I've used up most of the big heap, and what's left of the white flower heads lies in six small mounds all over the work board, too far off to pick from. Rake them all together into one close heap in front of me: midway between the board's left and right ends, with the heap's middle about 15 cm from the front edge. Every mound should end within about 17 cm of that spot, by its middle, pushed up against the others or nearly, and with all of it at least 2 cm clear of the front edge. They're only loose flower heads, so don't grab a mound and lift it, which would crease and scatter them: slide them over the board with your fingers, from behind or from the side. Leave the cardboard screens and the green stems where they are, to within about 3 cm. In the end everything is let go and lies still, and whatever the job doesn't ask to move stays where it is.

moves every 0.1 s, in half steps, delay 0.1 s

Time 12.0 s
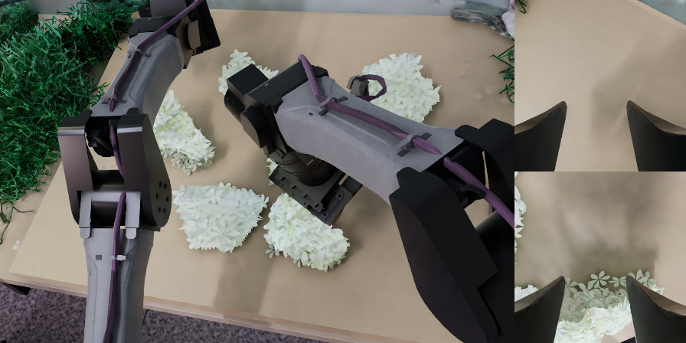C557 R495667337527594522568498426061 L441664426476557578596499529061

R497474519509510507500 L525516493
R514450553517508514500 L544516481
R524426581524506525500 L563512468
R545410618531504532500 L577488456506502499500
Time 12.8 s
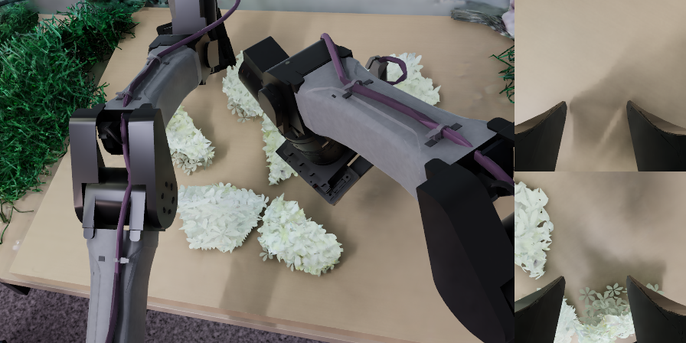C557 R497662344522593529564509423061 L446671422475559577595500530061

R511510510 L490510502
R508510509 L491506504
R508510508 L491504504
R508510508 L491504504
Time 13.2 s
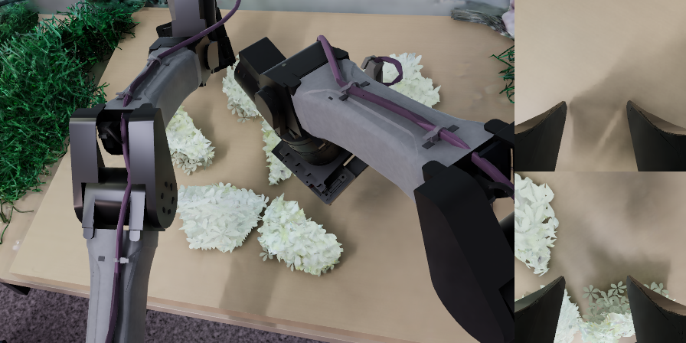C557 R497662344522593529563510423061 L446672422475559577595500530061

R507510506 L491504504
R505510502 L494506502
R500510500 L498506501
R499508498 L503506501
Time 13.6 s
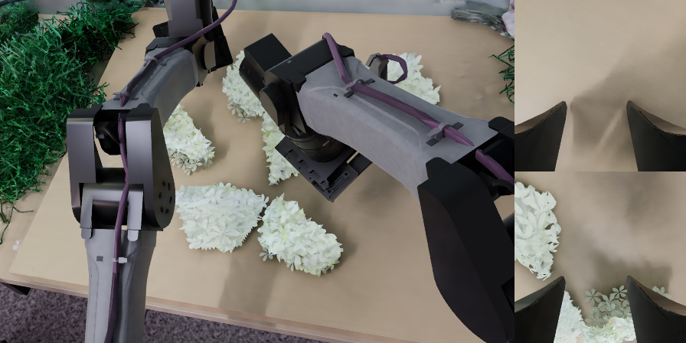C557 R498662345522593529562510422061 L445672422475558577595501530061

R498508496 L503506501
R499506498
R499504498
hold
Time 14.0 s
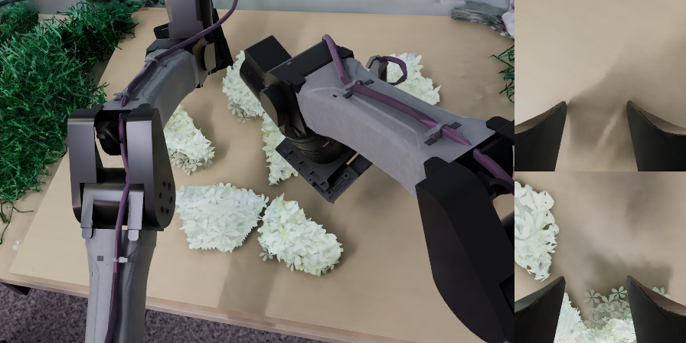C557 R498663345522593529562509422061 L445673422476559577596501530061

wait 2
R499484503503500503500 L503486501
R500466504507500506500 L503474501502502499500
R514438537516500513500 L503462501
R528410569527500521500 L503450501502504499500
R554396609535498526500 L503446501
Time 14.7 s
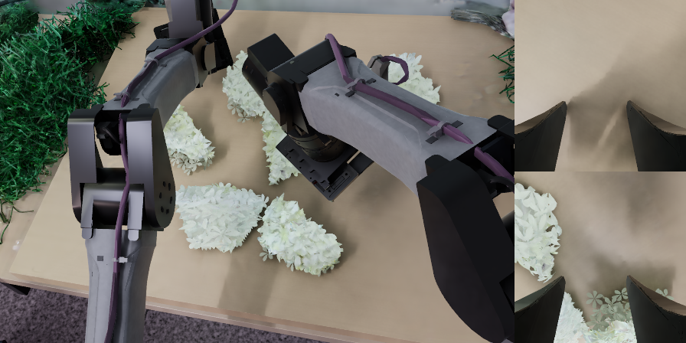C557 R500662349518593531560514421061 L445673422476560577596501529061

R571386633540496526500 L502440504506504499500
R584392638540492522500 L511442500508504499500
R589400638540488517500 L518442492506502499500
R596420626537484510500 L534446479506502499500
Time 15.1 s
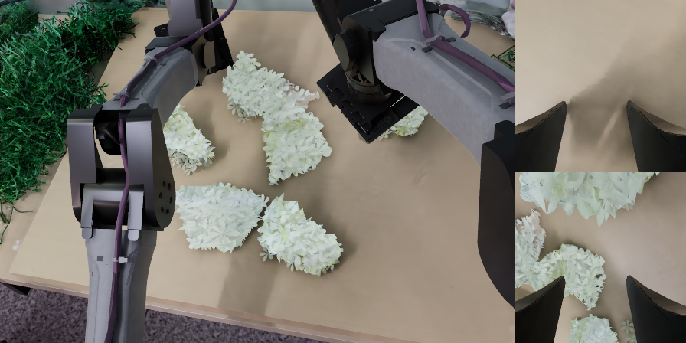C557 R516651372508587549554537424061 L445673422477560576596501528061

R604440618533484505500 L546448469506502499500
R602462599528484499500 L560456457506500499500
R597466587527484497500 L571466447506500499500
R568464562523484497500 L574476435506498498500
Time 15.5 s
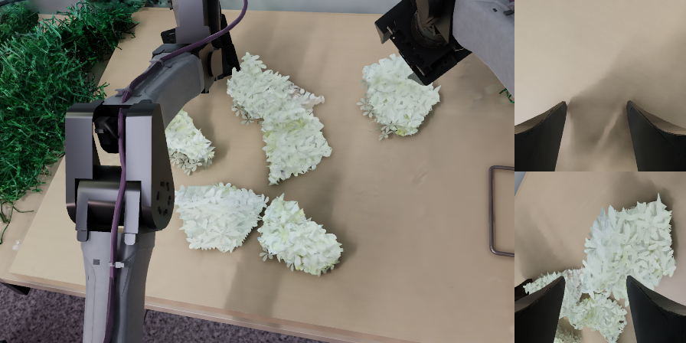C557 R536647390505578562553550432061 L451673416477559577596502527060

R544460546518484496500 L572486425
R513462529514486498500 L565486413
R496464521513488499500 L559486405
R490466513508492499500 L550486404
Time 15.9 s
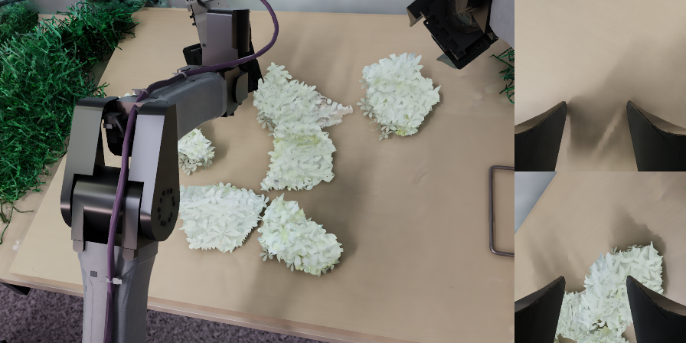C557 R542646394503575566556553436061 L461673405477557579596500527060

R492468512508494499500 L543484407
R493468514508494499500 L530484424
R492470512508494499500 L521484438
R493474509506496499500 L511464469504500498500
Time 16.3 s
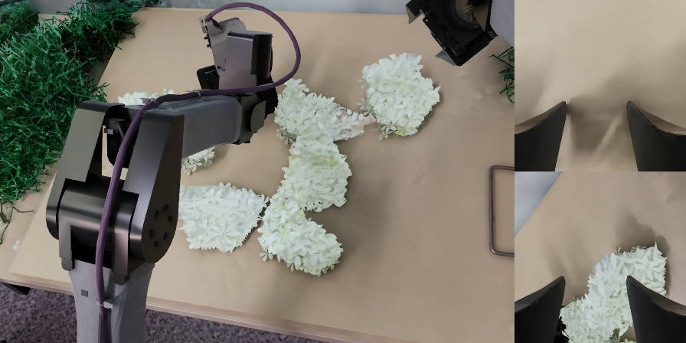C557 R542644395503574567557554438061 L466673394477558579596500527060

R495484504 L504444489506502498500
R496490502 L484418529503524497500
R497498499 L466394563500546496500
L430376596503578497500
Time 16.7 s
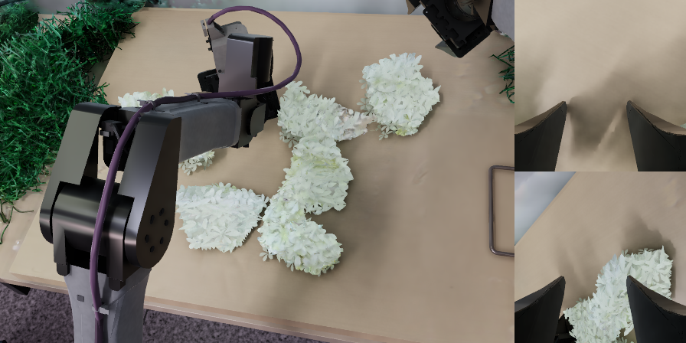C557 R542642396502573569558555440061 L464672394484563576598501519060

L408368614510602498500
L397388589519620503500
L404418559528632503500
L425434522536628502500
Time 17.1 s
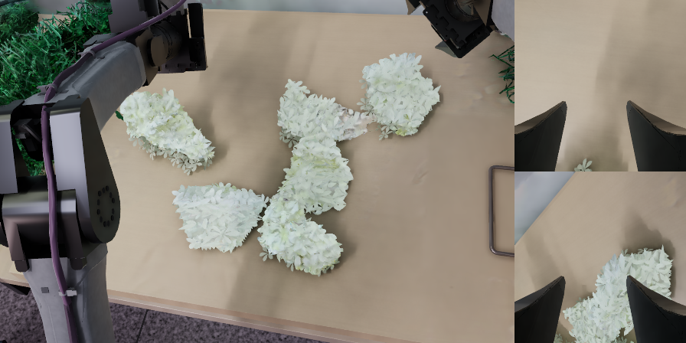C557 R542642396502573568558555440061 L438654411520560578597498476060

L440424507549618496500
L470420496550592494500
L493420494548570494500
L516440491531546497500
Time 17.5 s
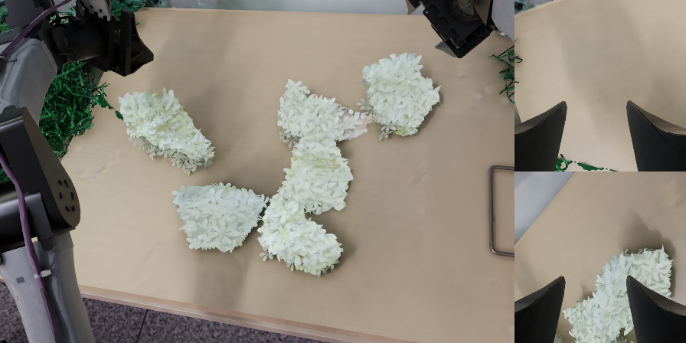C557 R542642396502573568558555440061 L423648412554546571578504438060

L530456494521532498500
L527470497512520497500
L522478499507512497500
L517480499506508498500
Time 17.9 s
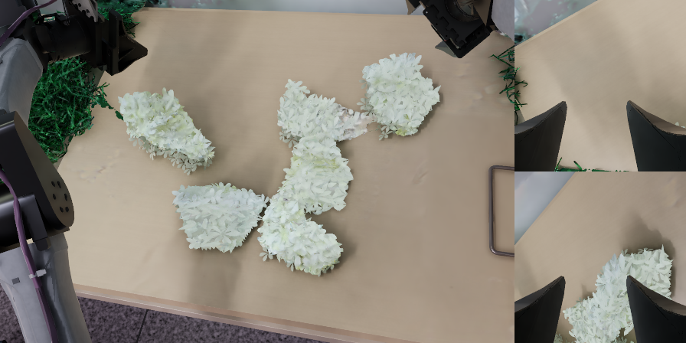C557 R542642396502573568558555440061 L425645412562541567571508430060

L515480500504506498500
L511480500
L509484500
L507492501
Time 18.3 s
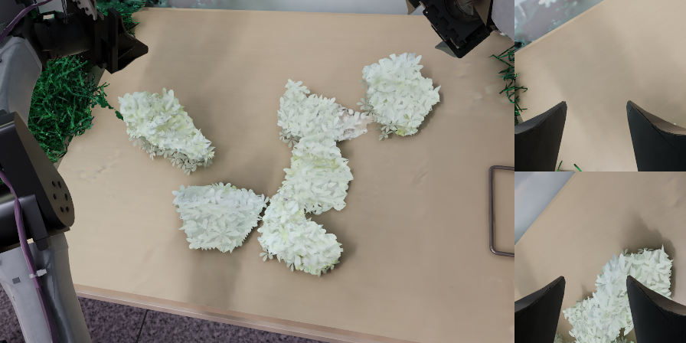C557 R542642396502573568558555440061 L426644412564539567570508429060

L504496500
hold
hold
hold
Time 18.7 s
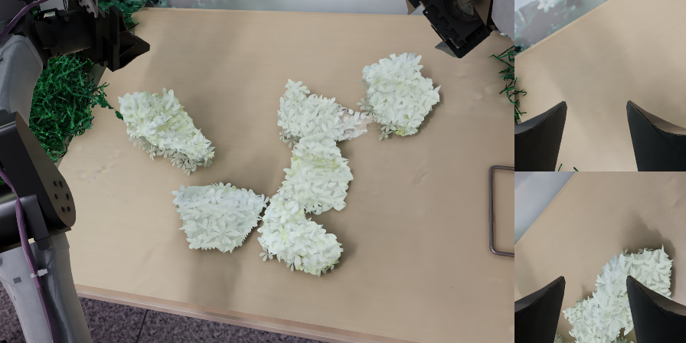C557 R542642396502573568558555440061 L427643412564539566569508428060

hold
R502506510503492497500
R502512521505486496500
R505528541509472490500
R511544561513462485500
R518554562513462484500
R520554550511464484500
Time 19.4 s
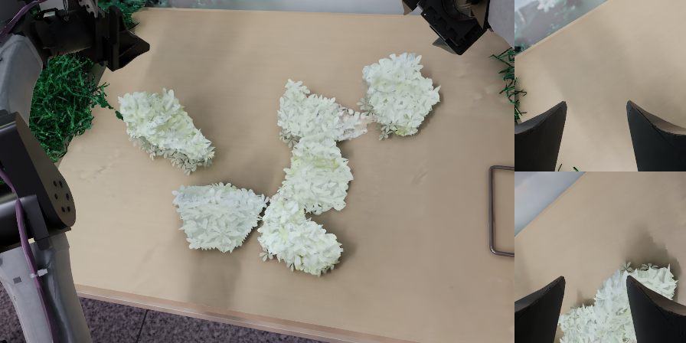C557 R542649403496570571568554451061 L427643412564539566569508428060

R512546536508472488500
R506538528507478491500
R502530519504486494500 L487500495498496505500
R504524514503490497500 L474500491495494509500
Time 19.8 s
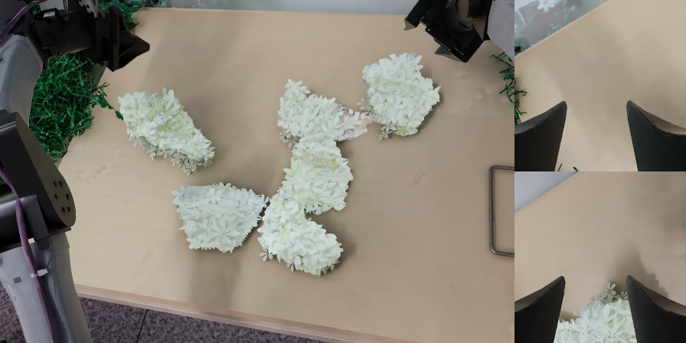C557 R543658406491570570576551459061 L427643411564539566569507428060

R506518513503494497500 L447504477489488520500
R506512513 L424506470484484529500
R502508504 L415528465481486532500
R497506493 L415542470483488531500
